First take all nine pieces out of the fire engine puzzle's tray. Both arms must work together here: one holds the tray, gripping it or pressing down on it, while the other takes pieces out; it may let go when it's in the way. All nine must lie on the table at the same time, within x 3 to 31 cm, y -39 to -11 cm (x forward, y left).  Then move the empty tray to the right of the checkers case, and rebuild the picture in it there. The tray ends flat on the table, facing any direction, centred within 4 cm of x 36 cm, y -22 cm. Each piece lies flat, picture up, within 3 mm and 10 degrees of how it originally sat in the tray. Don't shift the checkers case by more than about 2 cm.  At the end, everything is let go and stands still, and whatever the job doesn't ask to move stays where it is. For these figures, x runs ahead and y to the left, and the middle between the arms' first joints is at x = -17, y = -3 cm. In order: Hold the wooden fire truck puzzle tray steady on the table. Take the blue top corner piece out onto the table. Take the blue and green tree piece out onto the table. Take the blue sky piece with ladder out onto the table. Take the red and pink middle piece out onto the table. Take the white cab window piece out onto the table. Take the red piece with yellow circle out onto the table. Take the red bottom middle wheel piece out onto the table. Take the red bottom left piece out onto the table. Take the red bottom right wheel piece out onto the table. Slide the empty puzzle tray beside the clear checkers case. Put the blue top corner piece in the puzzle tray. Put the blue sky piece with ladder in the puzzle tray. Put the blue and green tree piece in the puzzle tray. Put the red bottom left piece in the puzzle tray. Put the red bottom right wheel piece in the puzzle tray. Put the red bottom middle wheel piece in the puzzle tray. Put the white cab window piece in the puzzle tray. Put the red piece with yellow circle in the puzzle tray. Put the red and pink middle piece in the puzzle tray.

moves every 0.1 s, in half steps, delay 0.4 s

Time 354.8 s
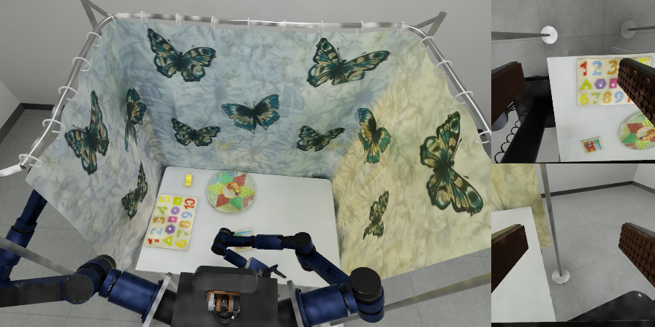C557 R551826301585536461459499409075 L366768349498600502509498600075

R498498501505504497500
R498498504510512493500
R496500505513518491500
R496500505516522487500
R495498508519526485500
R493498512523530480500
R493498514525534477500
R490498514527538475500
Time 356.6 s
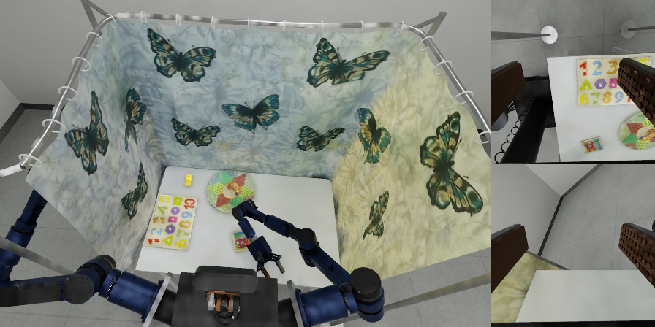C557 R544824311552529420435574485075 L366768349498600502509498600075

R488494548516548459500
R490494551513546461500
R492496550512544464500
R493496548509542466500
R494494547505540468500
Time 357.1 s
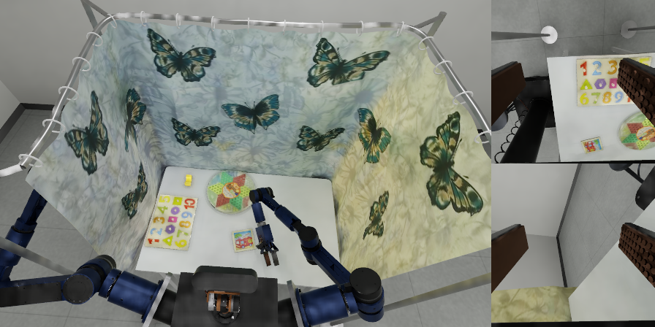C557 R540823322524531408473593524075 L366768349498600502509498600075

R498494544505536471500
R501492542504534473500
R499494536502530477500
R498496530500524481500
R502496525500518486500
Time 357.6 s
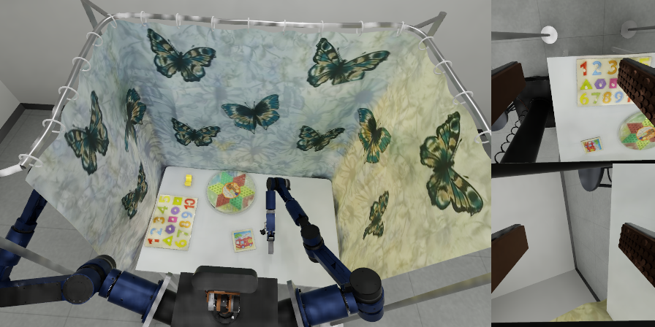C557 R538822335498536407518592535075 L366768349498600502509498600075

R503496519501514490500
R502498511501508494500
hold
hold
hold
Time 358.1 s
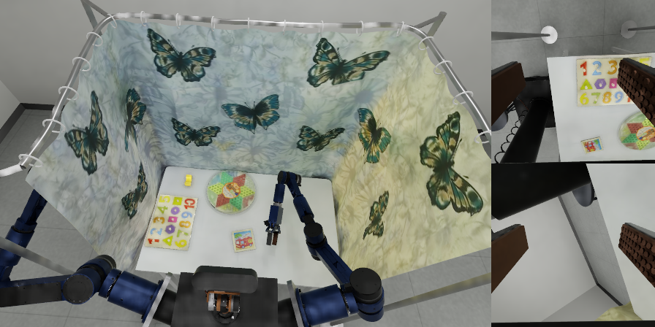C557 R538821344483539409542586529075 L366768349498600502509498600075

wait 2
R499502503501500502500
R500510512507500510500
R501522523512498523500
R503532534520496530500
R508536545524494537500
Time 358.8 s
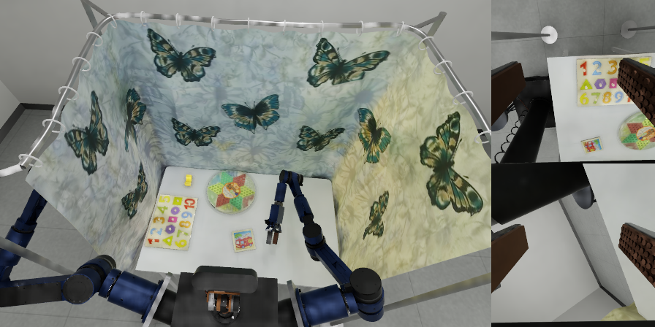C557 R538821345482539410544585529075 L366768349498600502509498600075

R503538553530492543500
R507536559535492547500
R504534562537492550500
R502530563541490549500
R502524563543490548500
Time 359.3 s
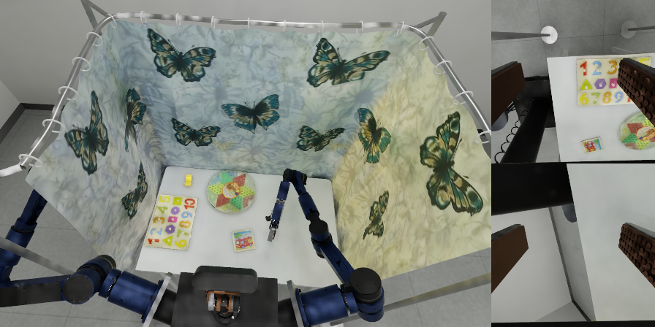C557 R538828353474549417518587545075 L366768349498600502509498600075

R496516557545490547500
R502508556545492545500
R499500550544492538500
R502496547542494532500
R503490541538494530500
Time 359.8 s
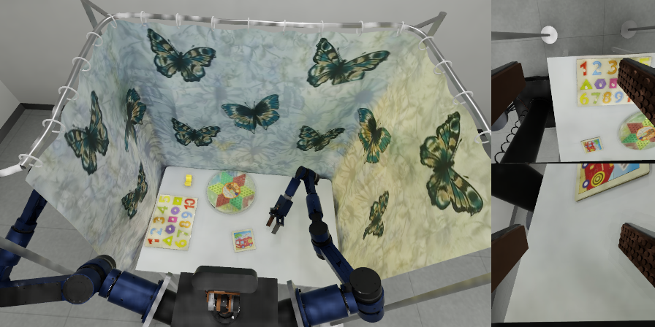C557 R539836370455560434474561575075 L366768349498600502509498600075

R503488534534494523500
R503490527528496518500
R500492519520498513500
R502494511512500507500
hold
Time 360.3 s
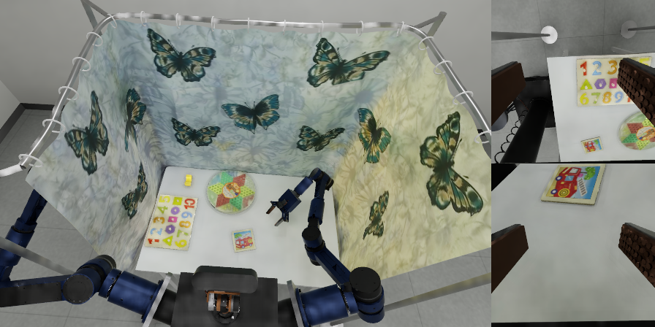C557 R540834383438564455454516587075 L366768349498600502509498600075

hold
hold
hold
hold
L496498505500498500500
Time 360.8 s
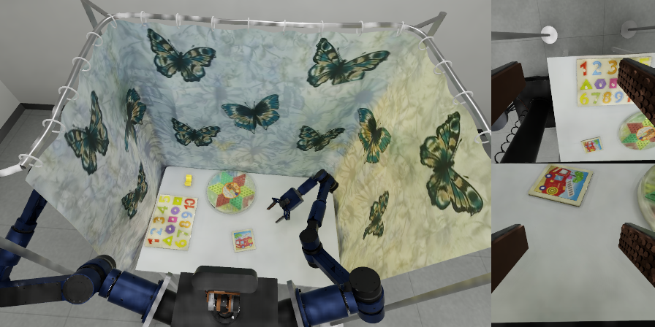C557 R541833387433565463452500588075 L366768349498600502509498600075

L485496514502492496500
L469492529506482494500
L449488542507472493500
L429486548506464491500
L407486551508458490500
L382488550510450489500
L359492539510444489500
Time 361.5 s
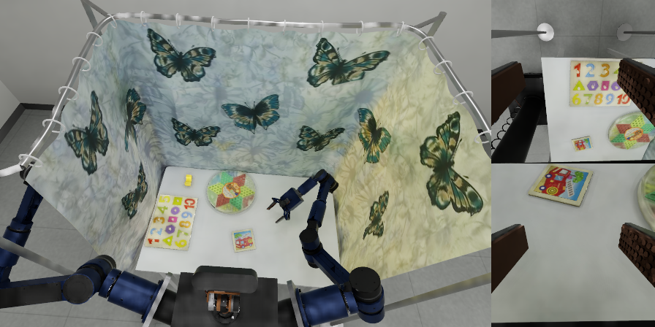C557 R541833387433565463452500588075 L361767354501600505500495600075

L336500522508440490500
L317508501505436490500
L305518474503432491500
L298530442502428492500
L298540409498428494500
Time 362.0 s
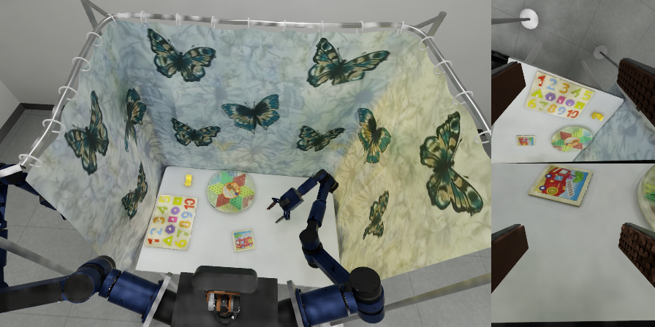C557 R541833387433565463452500588075 L331764366506599515456489589075

L308548376497428495500
L327556350496430493500
L347562322491432494500
L375562309491434494500
L403562301488438493500
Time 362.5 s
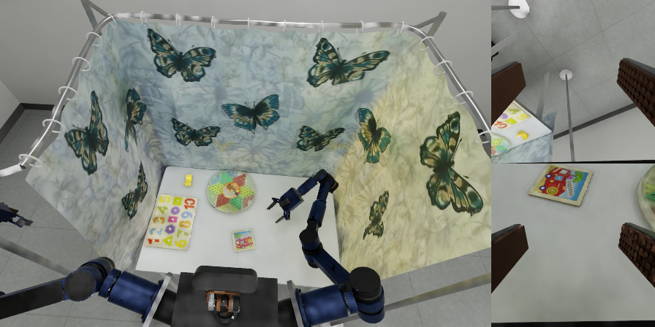C557 R541833387433565463452500588075 L278771352501598519411492544075

L432560299488442493500
L458556310488450493500
L480550325488456493500
L494540351491462494500
L503532379494470494500
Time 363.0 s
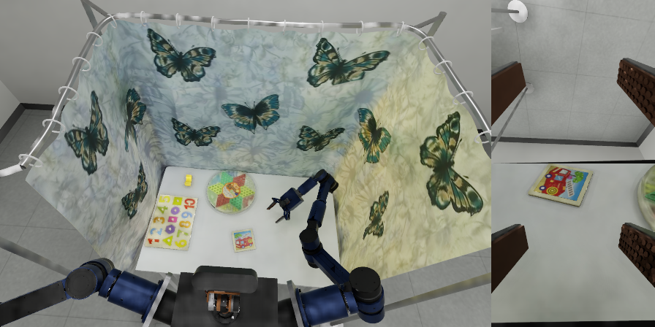C557 R541833387433565463452500588075 L244787304497599510401499485075

L507524412495478496500
L505512449496488498500
L502504482
hold
hold
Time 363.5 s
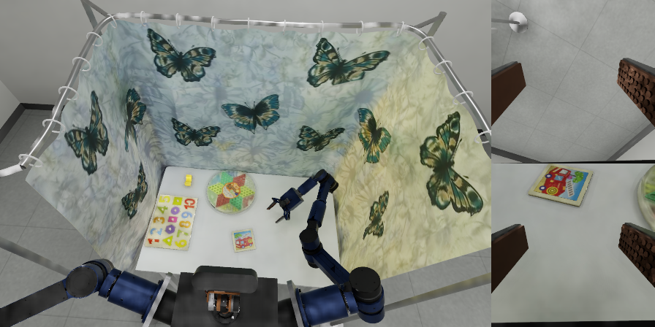C557 R541833387433565463452500588075 L240798265501600502412501452075

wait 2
L500504496501496502500
L495512482504486502500
L492524462507474503500
L492536443509462506500
L493550423512450507500
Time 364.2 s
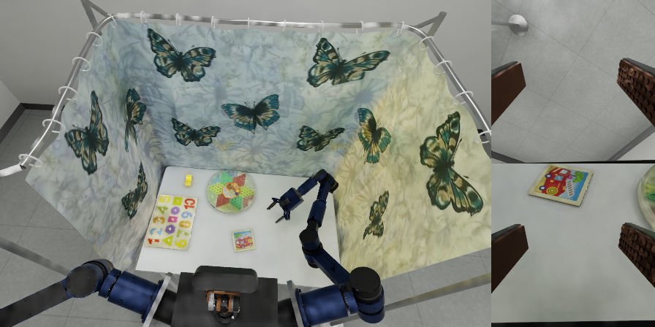C557 R541833387433565463452500588075 L240799260501600500414501449075

L496560402514440507500
L502568385517430508500
L514578363518420510500
L528588341515410509500
L550596320515402509500
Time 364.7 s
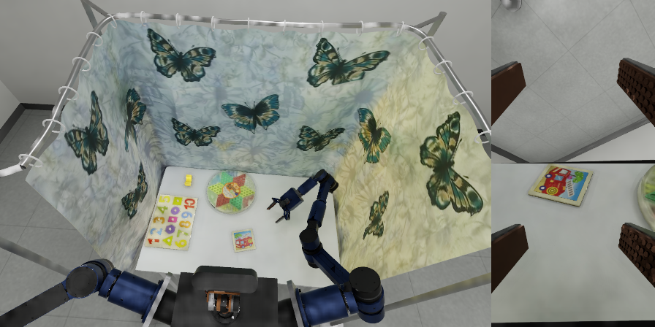C557 R541833387433565463452500588075 L238808246494600507436502423075

L575600306515398509500
L606604291514394507500
L639606284512388507500
L672606284509386506500
L711602288504386507500
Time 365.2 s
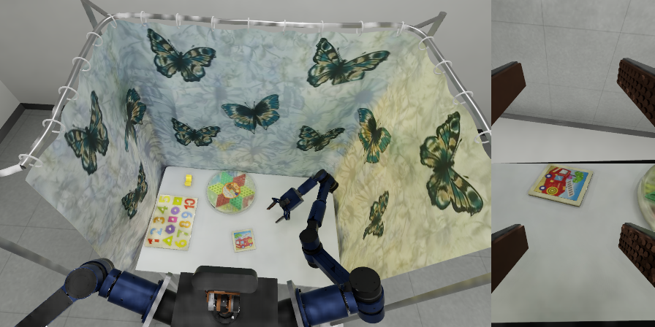C557 R541833387433565463452500588075 L244830205476597510513513402075

L745594301502386506500
L775584321497390507500
L798572346493394504500
L812558375491398504500
L816540403485406503500
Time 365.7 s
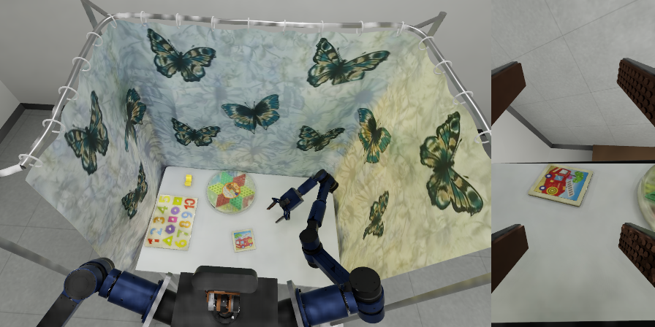C557 R541833387433565463452500588075 L287857148469594485590524464075

L808524432484412501500
L788510459483422499500
L763498480482434498500
L726490497483444499500
L682486506484456498500
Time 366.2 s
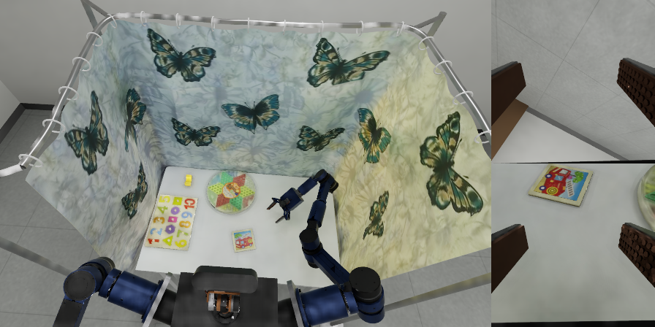C557 R541833387433565463452500588075 L366872113493590456581531550075

L632488510489468498500
L574492507494482499500
L527496502497494499500
L506500501
hold
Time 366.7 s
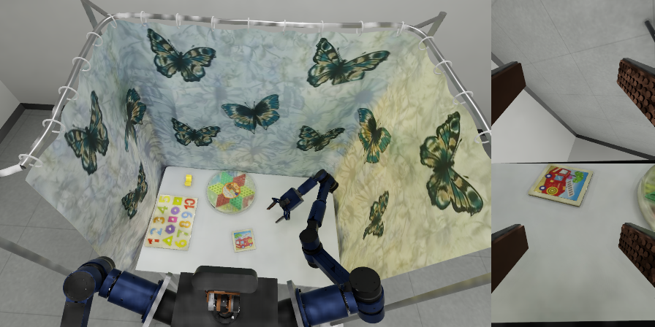C557 R541833387433565463452500588075 L425870109521582446545541579075

hold
hold
hold
L500498496
L497498488494498499500
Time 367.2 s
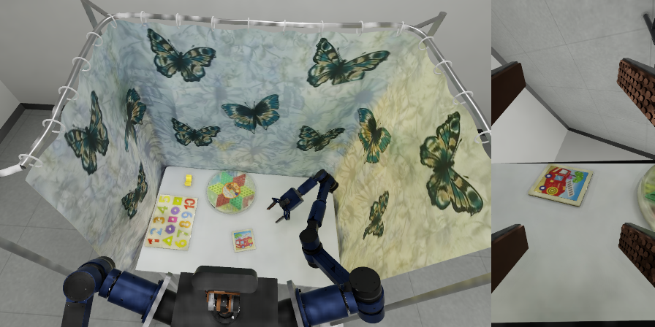C557 R541833387433565463452500588075 L431870110524580446541542581075

L495498482486496497500
L492498477481496496500
L488496474475494495500
L490494478471490495500
L489492486468490495500
L493486493465488494500
L493484504465486494500
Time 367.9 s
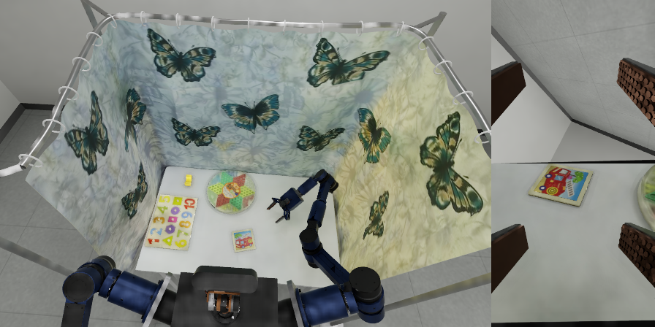C557 R541833387433565463452500588075 L431868105528572437540551576075

L499482520465484494500
L502480532465482494500
L507478543467482493500
L510478556470482493500
L511478562471484492500
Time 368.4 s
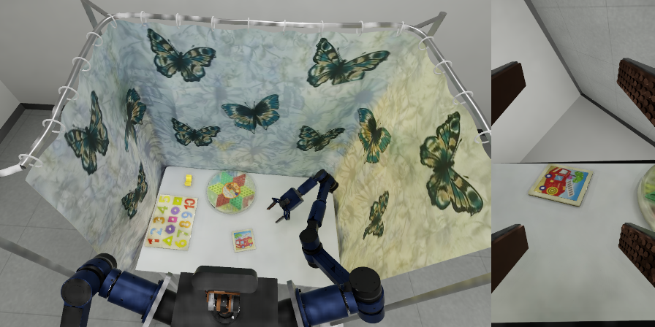C557 R541833387433565463452500588075 L430863102540547421535571561075

L511480565476484492500
L512484563481486493500
L507486555484488494500
L507490543488492496500
L502498525493496497500
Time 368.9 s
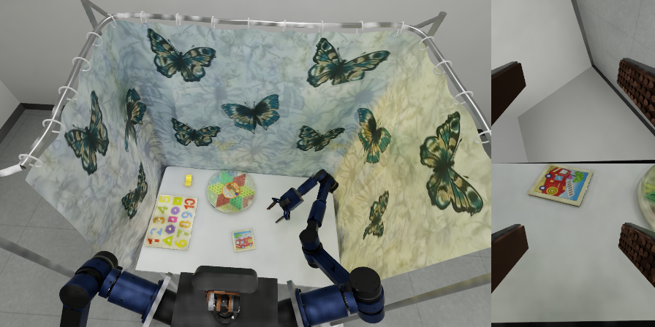C557 R541833387433565463452500588075 L433855115556519419532585542075

L501498509
hold
hold
hold
hold
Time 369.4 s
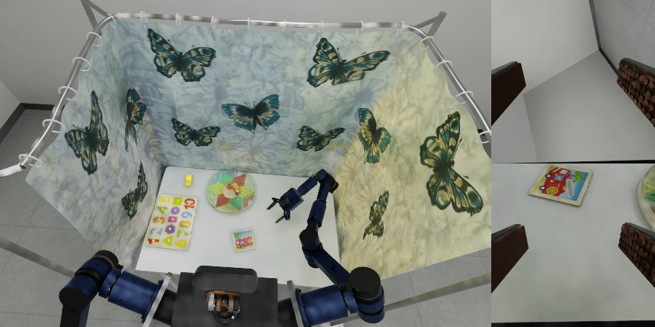C557 R541833387433565463452500588075 L434852126563507423533588535075

L505502508
L525502531498496494500
L548502564498494482500
L568500594498492475500
L581488619496492467500
L586472637494494461500
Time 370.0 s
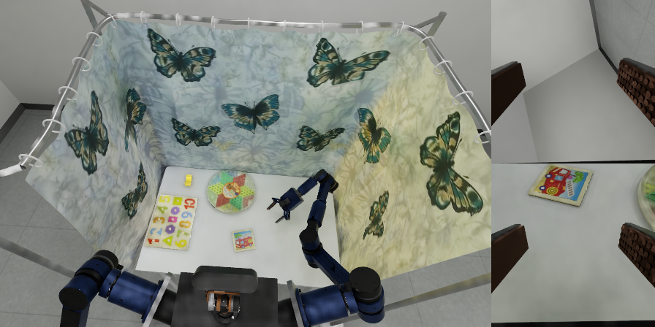C557 R541833387433565463452500588075 L436852127564506423533588535075

L584454653494498454500
L571432661492502448500
L550412663491510442500
L524396658491518439500
L496386653490526437500
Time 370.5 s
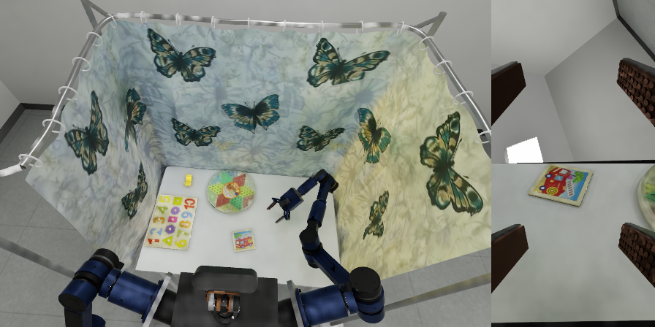C557 R541833387433565463452500588075 L455847156567483428555576533075

L465384644490536437500
L437390638494544439500
L415400634498550442500
L399416632500556445500
L390432633501560450500
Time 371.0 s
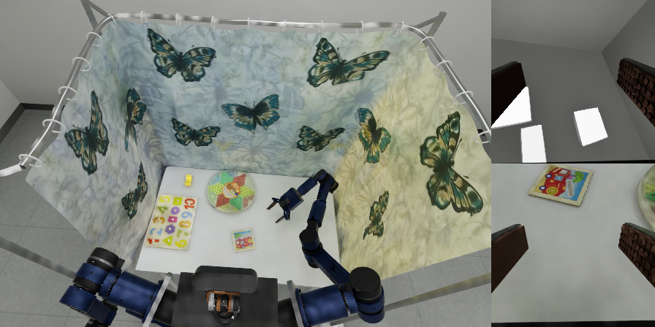C557 R541833387433565463452500588075 L461819198534445424592538513075

L393448633504560455500
L402462632508560461500
L414472629510558467500
L430480621509554473500
L446484608510548479500
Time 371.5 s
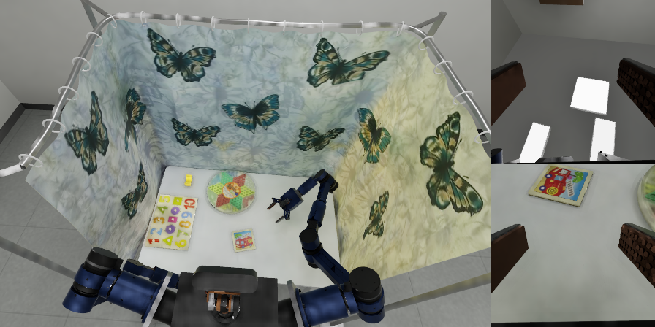C557 R541833387433565463452500588075 L436795234464442427593489464075

L462488589511538484500
L476492566507528488500
L488494536503516493500
L496498512
hold
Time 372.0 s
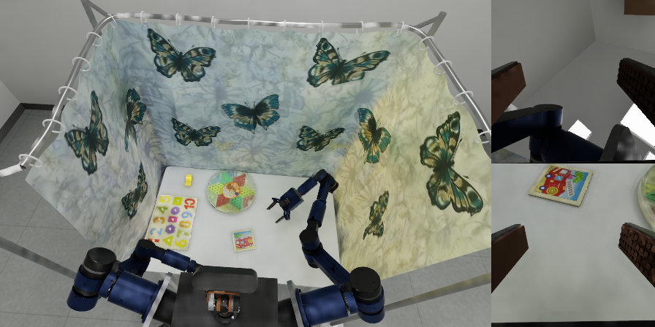C557 R541833387433565463452500588075 L416789266421461452559473424075

hold
hold
hold
L504504500507500500500
L516520502522500498500
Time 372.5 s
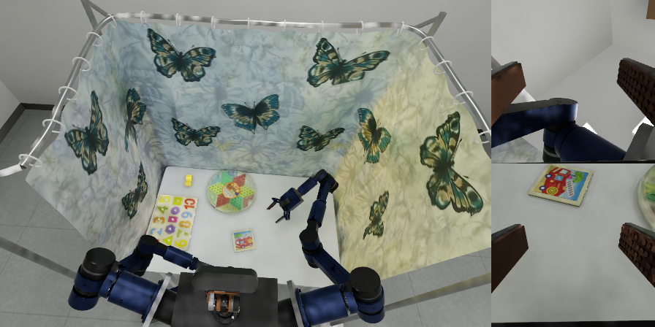C557 R541833387433565463452500588075 L414788272415466460550473418075

L532540505543500496500
L546562513564500492500
L562580526578500488500
L577592546588498486500
L592598569595496481500
L607598593599494477500
L620586616599494472500
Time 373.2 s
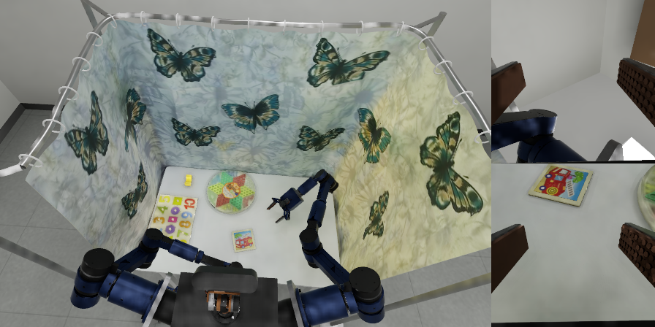C557 R541833387433565463452500588075 L422798274414486450550503413075

L627564630594494468500
L629540633585494466500
L622518631573494469500
L608500611561496473500
L582490583545498478500
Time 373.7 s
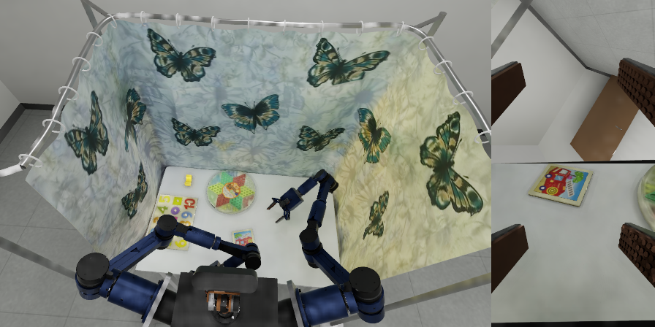C557 R541833387433565463452500588075 L449823297421547461561558447075

L549490550525500487500
L519496519508500495500
L504500502
hold
hold
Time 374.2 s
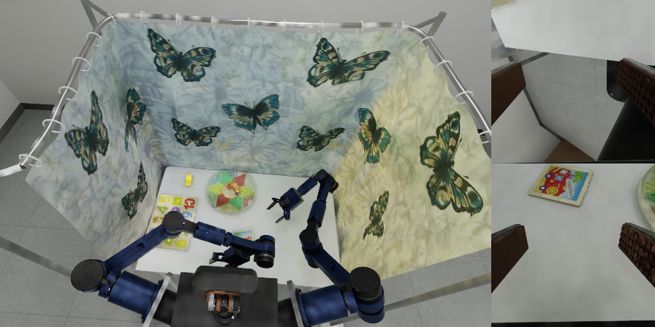C557 R541833387433565463452500588075 L476826325438578493578561485075

hold
L505506516504500495500
L521522555515496483500
L542536602529494467500
L556536635535494454500
L565524649536496446500
L569508644534498445500
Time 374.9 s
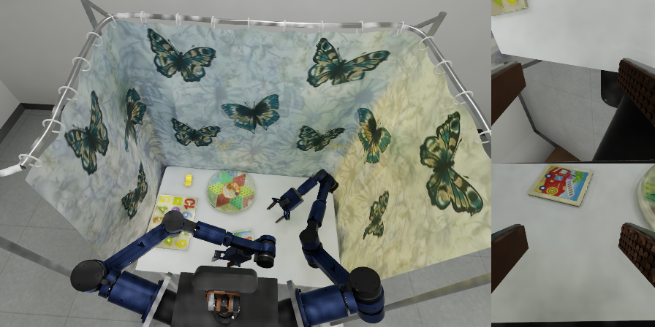C557 R541833387433565463452500588075 L479827329442582498581557488075

L564490621527500449500
L550482589521500458500
L528484551513502475500
L509494518505502492500
hold
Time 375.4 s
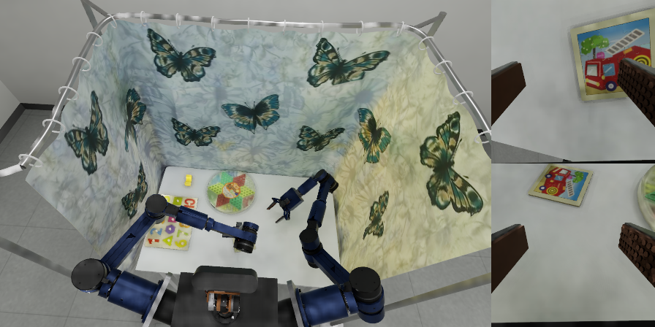C557 R541833387433565463452500588075 L497833364484596524599516503075

hold
hold
hold
L506522494500488500500
L517574475503466501500
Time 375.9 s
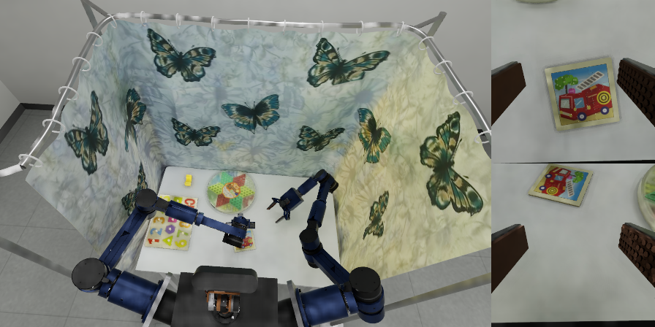C557 R541833387433565463452500588075 L502831373499595531600500503075

L522608450506454501500
L518592443503464501500
L509542466500486500500
L502508492
hold
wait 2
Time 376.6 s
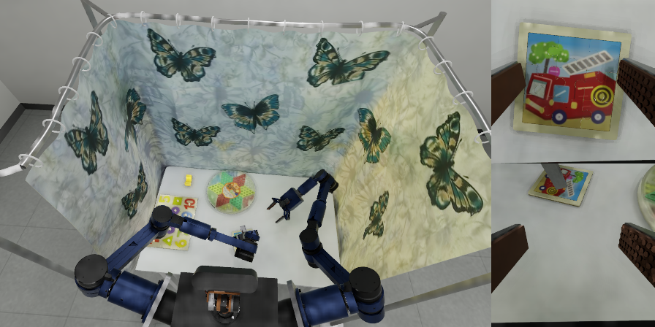C557 R541833387433565463452500588075 L506848365490594532595500531075

L498502501500500500495
L497504502500500500495
L498506501500500500495
L500506500500500500495
L500506500500500500495
L500508500500500500495
L510504505500508500495
